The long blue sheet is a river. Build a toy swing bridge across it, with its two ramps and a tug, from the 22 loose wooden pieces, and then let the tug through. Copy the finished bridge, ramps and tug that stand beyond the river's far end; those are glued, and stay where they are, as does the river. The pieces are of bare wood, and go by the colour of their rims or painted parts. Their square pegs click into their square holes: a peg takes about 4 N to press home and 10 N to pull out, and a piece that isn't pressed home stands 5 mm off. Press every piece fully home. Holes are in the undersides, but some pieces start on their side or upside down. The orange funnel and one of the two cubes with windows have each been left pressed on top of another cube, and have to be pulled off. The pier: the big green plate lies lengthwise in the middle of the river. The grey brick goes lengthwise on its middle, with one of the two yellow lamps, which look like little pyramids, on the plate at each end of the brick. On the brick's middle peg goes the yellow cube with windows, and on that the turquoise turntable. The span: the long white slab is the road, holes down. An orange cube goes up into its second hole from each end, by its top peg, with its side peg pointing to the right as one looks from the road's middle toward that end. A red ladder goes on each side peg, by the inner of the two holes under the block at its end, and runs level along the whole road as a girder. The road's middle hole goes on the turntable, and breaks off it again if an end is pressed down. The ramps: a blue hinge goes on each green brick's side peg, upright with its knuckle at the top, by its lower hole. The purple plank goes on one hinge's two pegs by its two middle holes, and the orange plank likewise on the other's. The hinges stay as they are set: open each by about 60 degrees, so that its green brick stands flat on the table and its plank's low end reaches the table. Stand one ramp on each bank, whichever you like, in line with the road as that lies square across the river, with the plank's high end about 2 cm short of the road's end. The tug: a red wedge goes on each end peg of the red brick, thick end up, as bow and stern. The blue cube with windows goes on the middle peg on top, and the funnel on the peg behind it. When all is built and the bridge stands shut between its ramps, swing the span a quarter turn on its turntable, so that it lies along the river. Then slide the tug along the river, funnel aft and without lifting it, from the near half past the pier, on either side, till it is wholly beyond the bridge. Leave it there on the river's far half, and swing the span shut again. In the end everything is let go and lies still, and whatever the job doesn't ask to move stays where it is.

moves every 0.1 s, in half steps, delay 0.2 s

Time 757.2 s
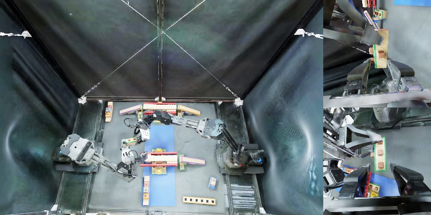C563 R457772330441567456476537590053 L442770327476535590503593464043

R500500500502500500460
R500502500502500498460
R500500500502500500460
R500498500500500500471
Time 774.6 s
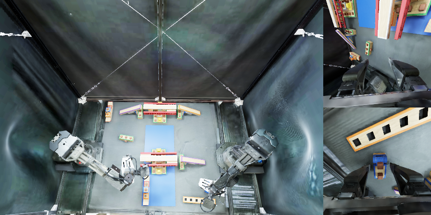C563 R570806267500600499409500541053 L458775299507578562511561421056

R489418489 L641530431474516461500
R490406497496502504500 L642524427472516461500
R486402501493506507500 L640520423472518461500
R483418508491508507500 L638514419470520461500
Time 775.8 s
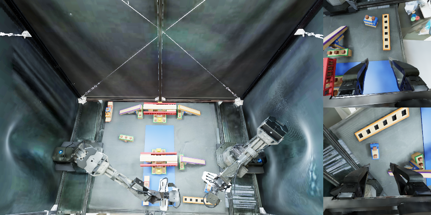C563 R569783271495600495411498546053 L522790255572570503498506400056

R493494493 L556546485493506491500
R493494493 L546524498497500494500
R494496495 L540506502494498495500
R496498498 L528490503494498495500
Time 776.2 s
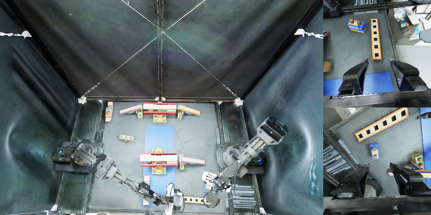C563 R568782270494600495411497546053 L530802249575566495492502400056

L520480502496498496500
L516478504496500496500
L514478503
L514478503
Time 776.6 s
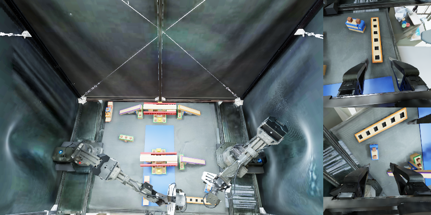C563 R568782270494600494411497546053 L532803249575566495493501400056

L514476503
L512480503
L508484501
L504490500
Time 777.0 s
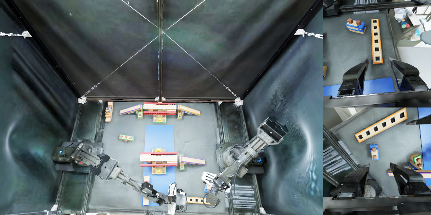C563 R568782270494600494411497546053 L533802250576565495493500400056

L502488498
L502490498
L502492500
L502492500
L502490500
L500492500
L500492498
hold
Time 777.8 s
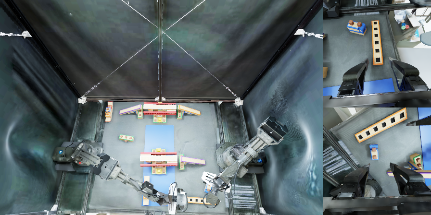C563 R568782270494600494411497546053 L534801250576564494492500400056

hold
hold
L508508501
L518514500
L532532501
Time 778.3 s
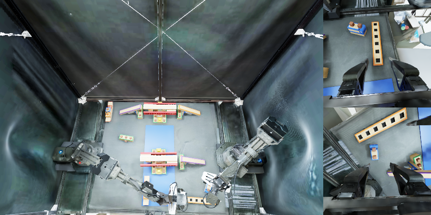C563 R568782270494600494411497546053 L534800249577564494492500400056

L538556502502498502500
L530558505
L522550506
L508540503
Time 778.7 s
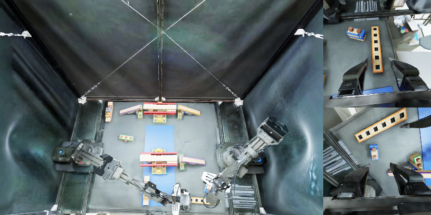C563 R568782270494600494411497546053 L541802249578562494493499400056

L502534502
L498532504
L496530504
L496528504
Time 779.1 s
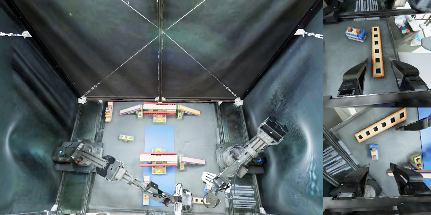C563 R568782270494600494411497546053 L542803249578562494493499400056

L496530504
L498522502
L498514502
L500508502
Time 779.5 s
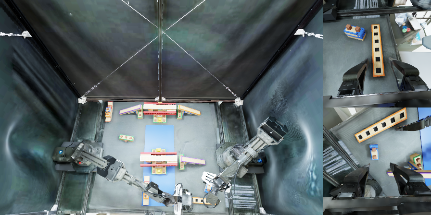C563 R568782270494600494411497546053 L542806249577563494493500400056

L500504502
hold
hold
hold
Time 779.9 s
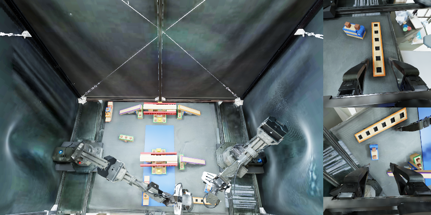C563 R568782270494600494411497546053 L542806249577564495493500400056

hold
L500500500500500500460
L498500500500500500460
L500500500500500500460
L500502502500500500469
L498504500500500500469
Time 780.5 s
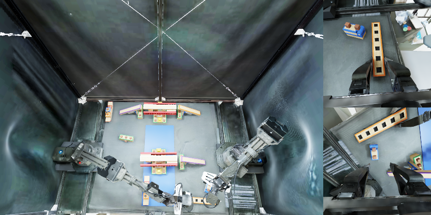C563 R568782270494600494411497546053 L542806249577564495493500400031

L498502500500500500469
hold
hold
hold
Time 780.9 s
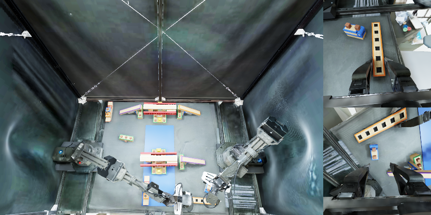C563 R568782270494600494411497546053 L542806249577563495493500400031

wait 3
L498482500
L494466499
L485438487488500501490
L481410470476502502490
L469410449456502500490
L454426433440500500490
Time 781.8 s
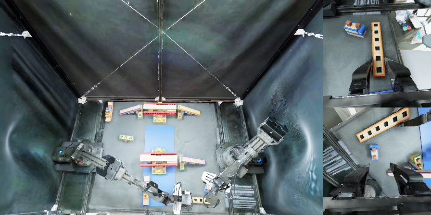C563 R568782270494600494411497546053 L539802248575566492494495400031

L448438435434496500490
L448440439432494500490
R507494507506500499500 L449428447432492498490
R515488513514502497500 L450426455432490498490
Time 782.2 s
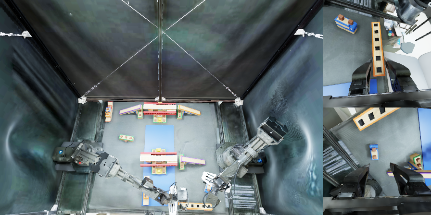C563 R568782270494600494411497546053 L531794240575560472498459409031

R525468535532504499500 L453424467438488496490
R519472528526502500500 L468438479456490496490
R522460540536500503500 L467436487454484496490
R517438554547508513500 L462430498446480495490
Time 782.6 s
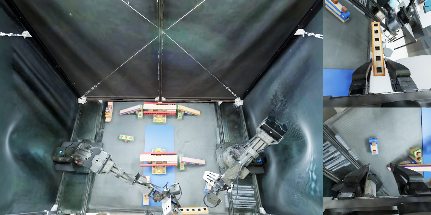C563 R572778275496599511412491547053 L523785235578547458506428431031

R520416568558512520500 L457422510438478494490
R498406558557518532500 L457416526438474492490
R479404548555520539500 L456420540441470490490
R454410522550522547500 L454426560443466489490
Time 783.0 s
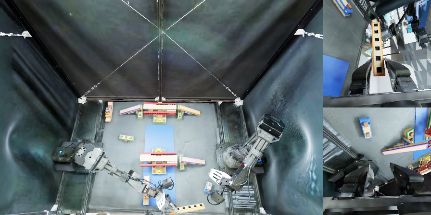C563 R574765285486590542420465548053 L517774239586530458514408462031

R442418502547524551500 L451430570443464489490
R424432477543524554500 L450438580449466487490
R413442460539522558500 L452446586455466488490
R395462442537518560500 L457460574467472489490
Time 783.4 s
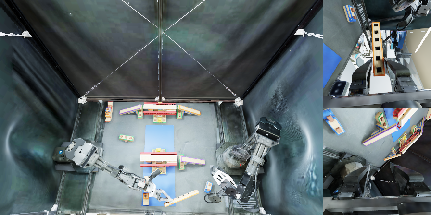C563 R563752285471568567442432544053 L509763253595512472512401498031

R384476429534514562500 L462472563475476492490
R377498422532508561500 L472482540484484495490
R377510422530506563500 L480488524490490495490
R384522429527502559500 L487494509496496498490
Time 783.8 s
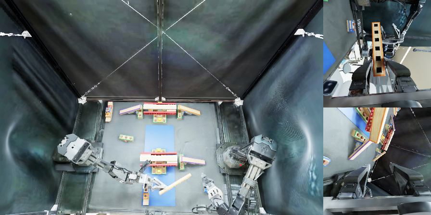C563 R544751271457540581473409530053 L504757264599504485506401514031

R392528435525498557500 L492500497
R411522469518498544500 L495502493
R426516501511498531500 L497502492
R448500521504500520500 L499502492
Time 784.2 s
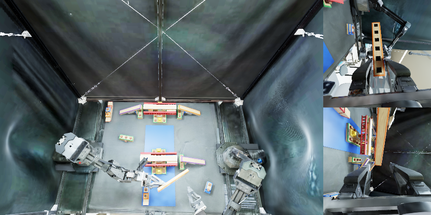C563 R528758261449516584497402517053 L503757266599504486506401516031

R465490525501500512500 L497504492
R482484516497500510500 L499502492
R493484509497500508500 L499502494
R499484508499500506500
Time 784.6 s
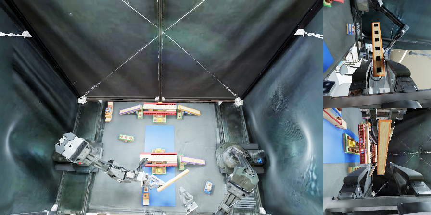C563 R521760264448512585502401515053 L503757265599503486506401516031

R499484508
R499482508499500506500 L500504500
R499482508499500506500 L502504502
R499486506
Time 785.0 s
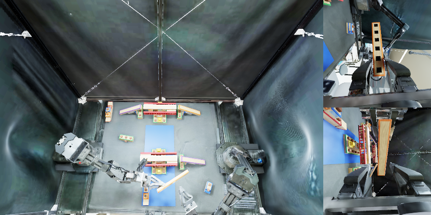C563 R521760264448511585503401515053 L503757265599503486506401516031

R499488506
R502492504
R502494502 L500504498
hold
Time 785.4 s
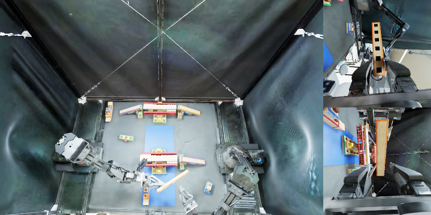C563 R521759264448511585505401515053 L503757265599503486506401515031

hold
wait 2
R493500511
R486502523
R478506536
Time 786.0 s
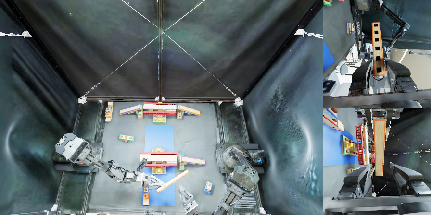C563 R521758265448510585505401515053 L503757265599504486506401515031

R472506544
R476504536500498502500
R481506526
R491504509
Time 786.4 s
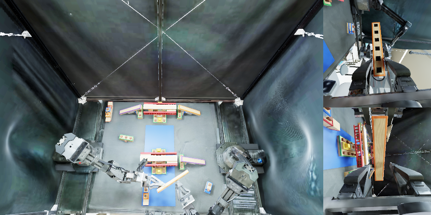C563 R517759272448510585506401515053 L503757265599504486506401515031

R498504502
hold
hold
hold
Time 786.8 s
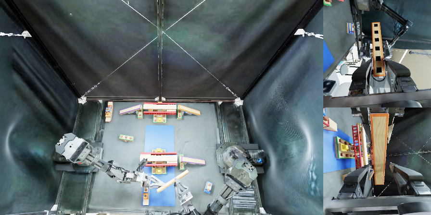C563 R516759274448510585506401515053 L503757265599504486506401515031

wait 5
R500500498500500500460
R500500500498500500460
R500500500500500500461
R498498498500500500471
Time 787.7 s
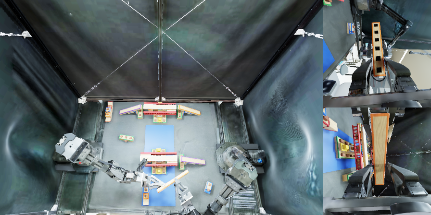C563 R516759274448510585506401515031 L503757265599503486506401515031

R498498498500500500471
R500500500500500500471
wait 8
L500500502500498500515
L500500500500498500515
L500500502500500500513
